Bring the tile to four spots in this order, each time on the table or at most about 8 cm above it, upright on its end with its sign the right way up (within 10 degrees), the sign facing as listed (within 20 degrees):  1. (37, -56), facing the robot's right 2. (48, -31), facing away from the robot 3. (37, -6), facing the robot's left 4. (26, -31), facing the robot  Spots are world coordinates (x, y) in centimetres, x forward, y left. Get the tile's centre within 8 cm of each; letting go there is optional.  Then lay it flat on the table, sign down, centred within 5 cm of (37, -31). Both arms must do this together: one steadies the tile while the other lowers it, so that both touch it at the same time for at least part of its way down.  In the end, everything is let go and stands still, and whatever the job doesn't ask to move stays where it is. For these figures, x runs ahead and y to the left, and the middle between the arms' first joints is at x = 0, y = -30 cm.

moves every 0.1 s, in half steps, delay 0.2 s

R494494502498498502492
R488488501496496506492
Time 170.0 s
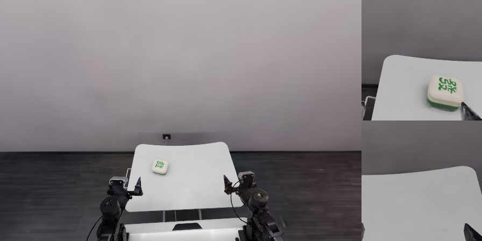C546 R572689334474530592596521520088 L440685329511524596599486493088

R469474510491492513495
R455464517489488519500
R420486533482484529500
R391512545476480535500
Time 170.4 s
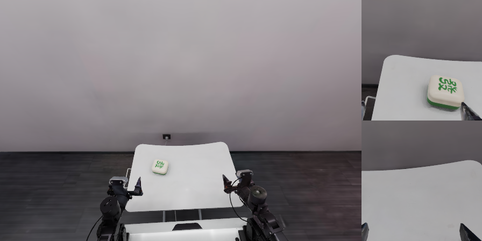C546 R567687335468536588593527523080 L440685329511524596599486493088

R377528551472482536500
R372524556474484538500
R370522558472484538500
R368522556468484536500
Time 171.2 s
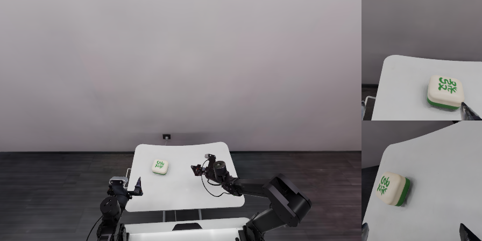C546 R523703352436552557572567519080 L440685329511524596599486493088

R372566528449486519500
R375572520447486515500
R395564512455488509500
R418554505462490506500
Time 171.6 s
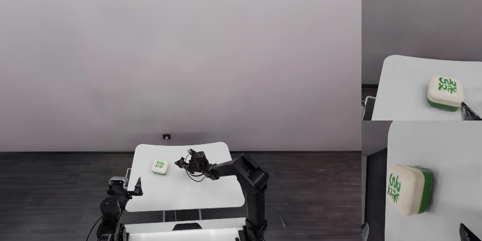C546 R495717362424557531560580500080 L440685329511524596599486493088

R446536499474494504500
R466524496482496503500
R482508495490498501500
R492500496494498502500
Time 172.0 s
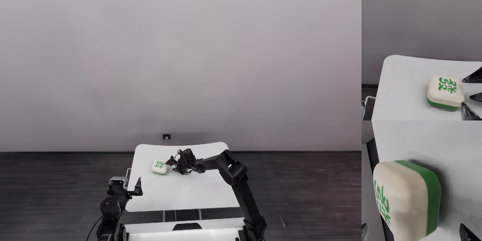C546 R483725363422559518558581488080 L440685329511524596599486493088

R496498496
R496498496
R498498496
R498498496
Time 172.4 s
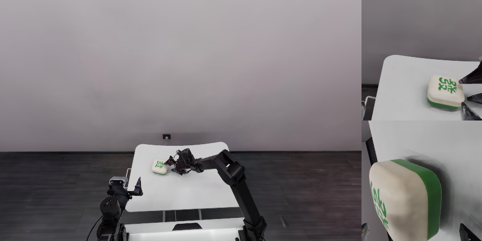C546 R482726363421559517558580487080 L440685329511524596599486493088

hold
hold
hold
hold
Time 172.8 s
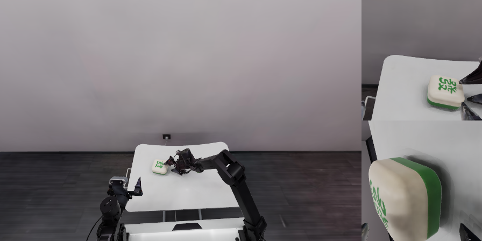C546 R482726362421559516558580486080 L440685329511524596599486493088

R496500502
R492502504
R484508505
R478516505500498500500
R472520504
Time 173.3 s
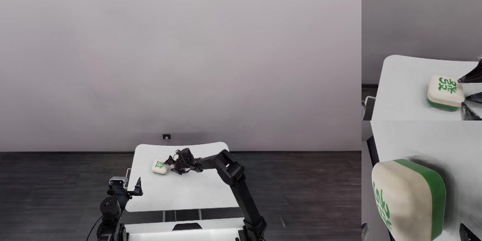C546 R481725363421559516557581487080 L440685329511524596599486493088

R472522506500498498500
R478518505
R488514503
R496510504500500498492
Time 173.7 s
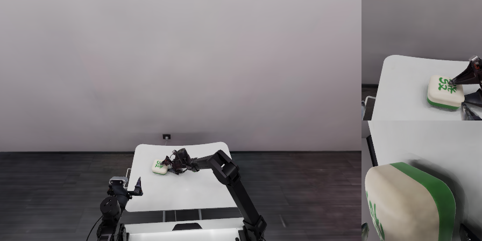C546 R475729364420559514557581488080 L440685329511524596599486493088

R500510502500502498492
R502508500500502498485
R504506500500502498485
R504508500500502498485
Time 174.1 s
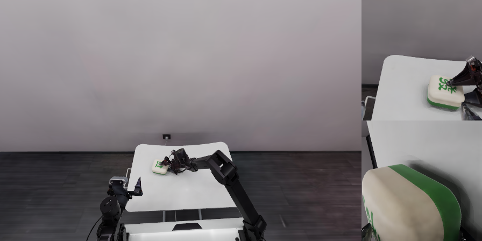C546 R474729364420558514557581488068 L440685329511524596599486493088

R504508500500502498485
R504508500500502498485
R504508500500502498492
R504506500500500498492
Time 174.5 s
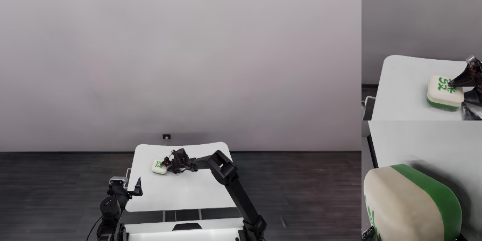C546 R474729364420558514557581488061 L440685329511524596599486493088

R504506500500500498492
R504506498
R502506498
R504506500
R504504500
R502504500
R502504500
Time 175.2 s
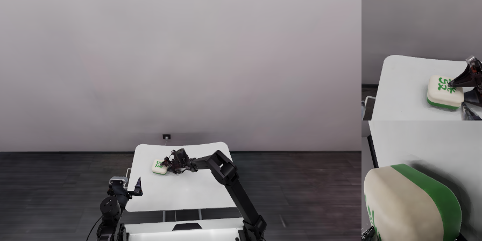C546 R474729364420558514557582489061 L440685329511524596599486493088

R502504500
R502504500
R502504500
R502504500
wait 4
R512482505494506498490 L504496500498504506500
R519462509488510497490 L510492501497508512500
R541450517472522494490 L526480506496518526500
R556442530462532498490 L536472508494526538500
R580438539448548501490 L563484522497538556500
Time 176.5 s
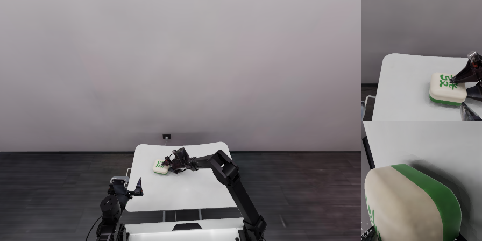C546 R479728365424564514560576478059 L443685329515529595599492487088

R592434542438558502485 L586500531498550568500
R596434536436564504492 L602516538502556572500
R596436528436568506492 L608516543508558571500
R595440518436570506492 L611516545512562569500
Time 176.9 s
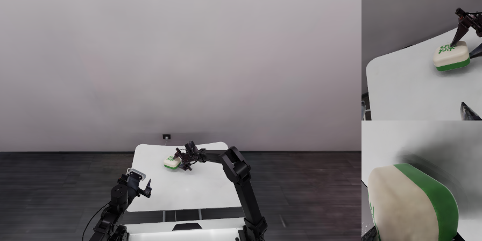C546 R500723372436576514548553430057 L459687333531544584585527455088

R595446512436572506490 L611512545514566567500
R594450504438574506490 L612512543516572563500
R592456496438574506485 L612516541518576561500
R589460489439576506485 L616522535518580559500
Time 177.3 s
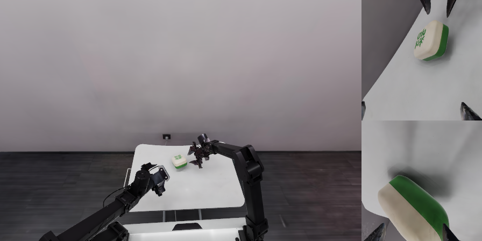C546 R523717373446584509506515401047 L481692341542559569539557428088

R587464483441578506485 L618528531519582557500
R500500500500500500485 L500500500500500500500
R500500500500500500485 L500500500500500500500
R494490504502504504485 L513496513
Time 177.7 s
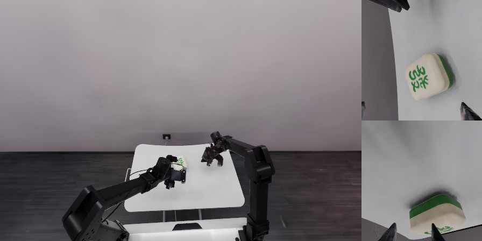C546 R540716370453588502469486406024 L496697345550567556494567426088

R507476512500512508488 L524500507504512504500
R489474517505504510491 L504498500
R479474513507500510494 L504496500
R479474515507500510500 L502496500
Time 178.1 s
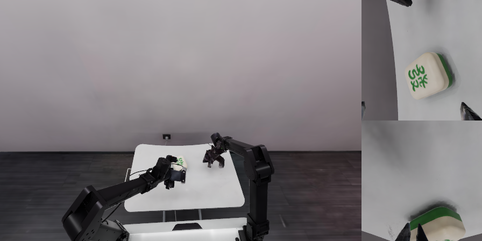C546 R541719369456590500468484407001 L497697346549567556492567427088

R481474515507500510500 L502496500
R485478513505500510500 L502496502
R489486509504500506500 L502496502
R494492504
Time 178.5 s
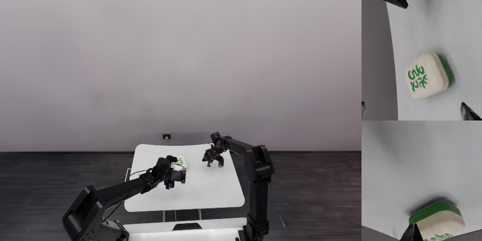C546 R540716370453588502468485406000 L498697346549567556492567427088

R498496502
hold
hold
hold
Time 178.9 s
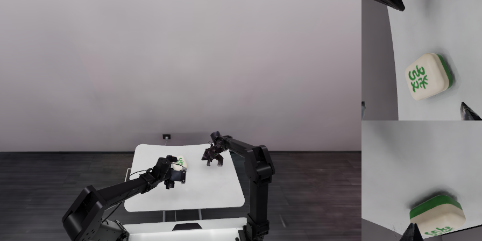C546 R539715370452587503468485406000 L498696346549567556492568427088

R492502498508498498540 L490498501
R486504495514494495540 L482498501
R469510490533488486540 L456496499
R457514489547484479540 L436496496
R433516486572476470535 L426496493
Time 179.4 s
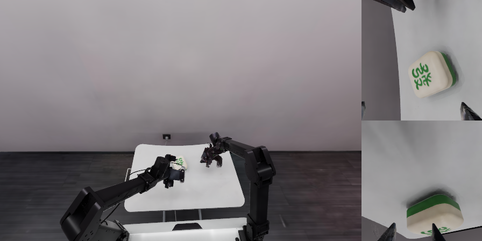C546 R536716368454588509472495404044 L494695347550565557493568427088

R421516487588472465520 L428498492
R412514491598468464506 L448502491496502504500
R412508497600470464500 L469506490496502504500
R430502502588476469500 L487508491496504502500
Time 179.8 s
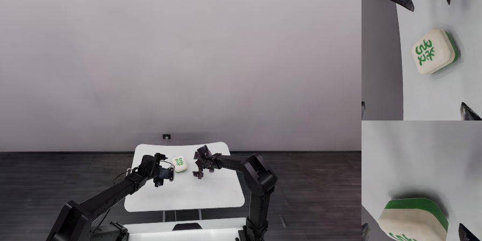C546 R520721361465584542496544410079 L481692348549565558493569428088

R444500501574482474500 L495510492
R468496506551490481500 L498508492
R482494507535496486500 L498508492
R495494510520500493500 L498508492
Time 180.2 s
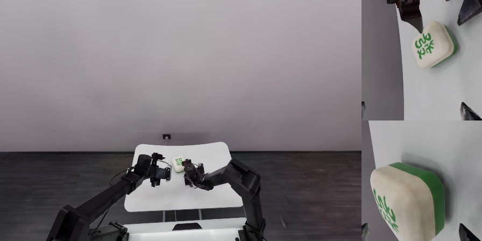C546 R507723359467563570519577439079 L479692348550565557492569428088

R506498506510502495500 L498508492
R508500506506502496500 L498506496
R510502505504504496500 L500504498
R508502504504504496500
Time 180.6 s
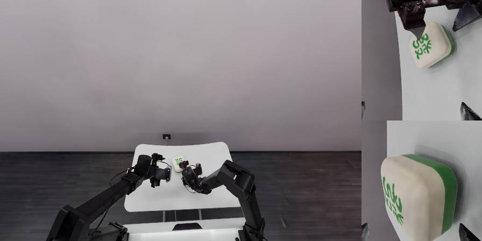C546 R506722359467558574521581445079 L479693347549566556492568427088

R510502505504504496500
R506502502
hold
hold
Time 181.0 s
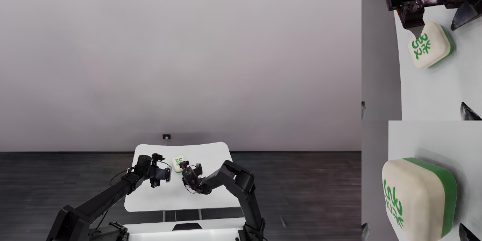C546 R507722360469558576521582446079 L479693347550566556492568427088

hold
hold
R500504502
R498508504
R495520510
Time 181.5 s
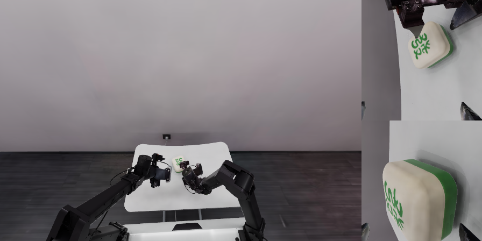C546 R507723360469557576521582447079 L479693347549566556492568427088

R493526518
R491526523
R486524525
R487516519500496502500
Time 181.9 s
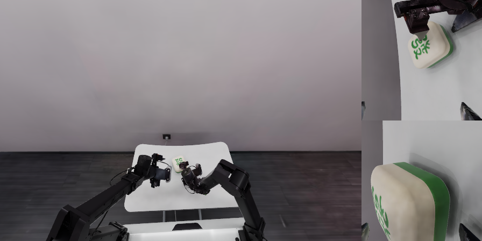C546 R506728363471558576522582447079 L479693347549567556492568427088

R491510513
R496510506496496500492
R498512498496498500492
R500510496496498500485
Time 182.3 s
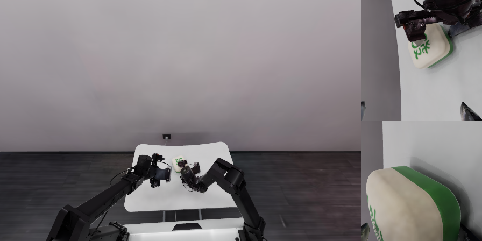C546 R504729366469556577521583448076 L479693347549567556492568427088

R500506496496498500485
R500508496496498500485
R500508496496498500485
R500508494496498500485
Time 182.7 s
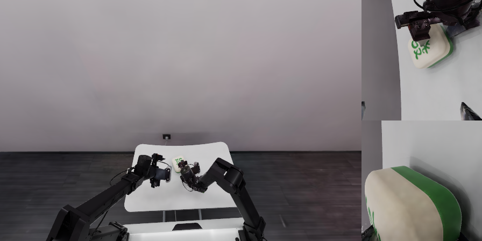C546 R504729366469556577521583448062 L479693347549567556492568427088

R500508496496498498492
R502508496496498498492
R502508496496498498492
R502506496
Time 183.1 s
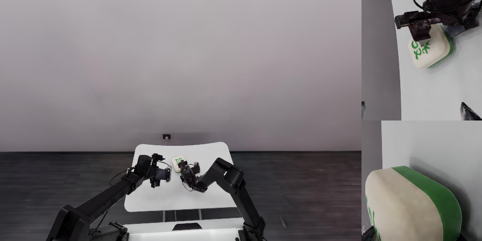C546 R504729366469556577521583448061 L479693347549567556492568427088

R502506496
R502506496
R502506496
R502504496
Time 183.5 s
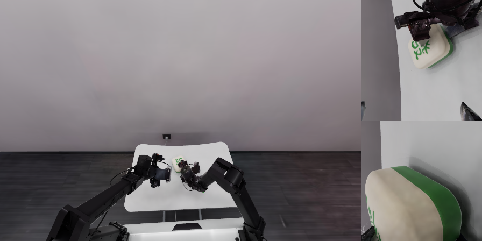C546 R504729366469557576521582447061 L479693347549567556492568427088

R502504496
R502504496
R500504496
R500504496
R502504498
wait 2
R506480502496502502490
R514458507492506502490
R531450518482514507490
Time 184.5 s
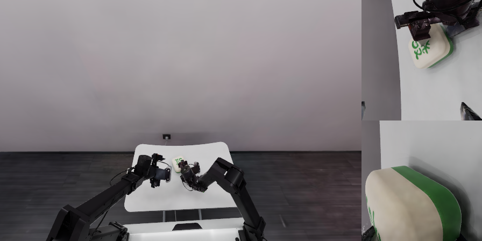C546 R504729366469558575522582446061 L479693347549567556492568427088

R542444535477520513490
R561440548467532522490 L508502500500504502500
R575438551458542527485 L516504501502506504500
R582440541454550531485 L536510504505516508500
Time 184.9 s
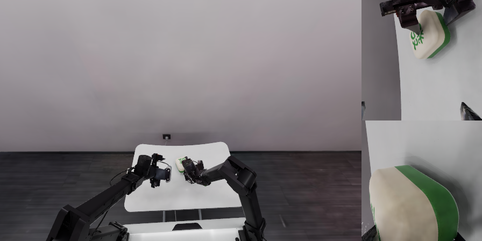C546 R514725366474574562516566427057 L480694347549567555491567426088

R582446531452552531492 L552512509509526513500
R581454519452554531492 L575518511513538519500
R583456513452558531492 L591524514514546525500
R582460507452562529490 L599528512516550527500
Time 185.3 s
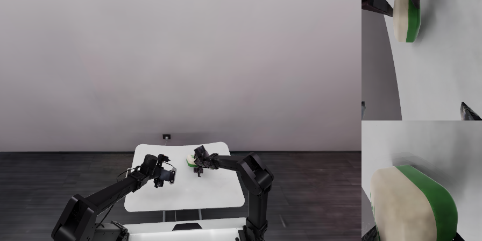C546 R532719368478590537481533408057 L489697347552570549475568430088

R578462501452566529490 L597528512516552527500
R574468495452568529490 L596530510514552527500
R571474490452570531490 L594534508514552527500
R565484488450572531490 L594536506514552529500
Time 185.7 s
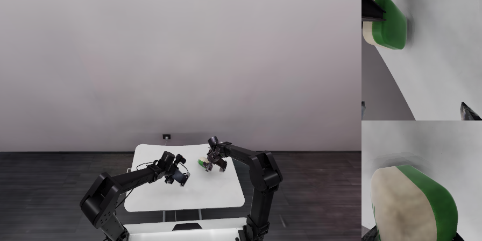C546 R547716364475596513446497416057 L507702350555574539448567447088

R561494486450574529490 L594536506514552529500
R547496491458564523490 L576528503513544525500
R534498498469554520490 L558524502509538521500
R519496509483538515490 L536516500505526516500
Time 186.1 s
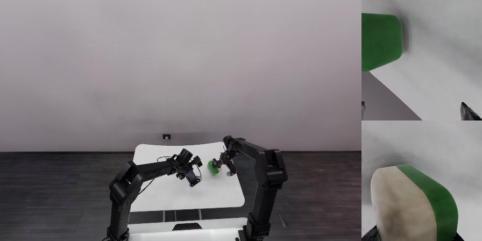C546 R561716356457590490418457462056 L528710352553581527422559477088

R513498515491526509490 L522512499503518510500
R507496520502514504490 L508506496502510506500
R503494522506506500490
R503494524510502499490
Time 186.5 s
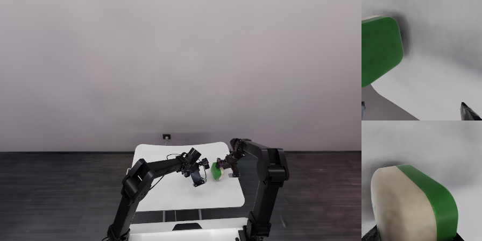C546 R564716354450585486416448483056 L534712352550583523417554487088

R502494526510502499490
R502494528512502499490
R502494528512502499490
R503494522510502499490
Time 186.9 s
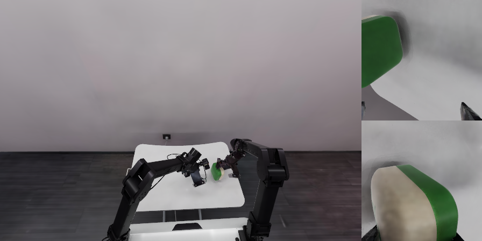C546 R564716354449585486416447484056 L534712352550584523416553488088

R503496514506502500490
R502496508
R502496506
R500498504
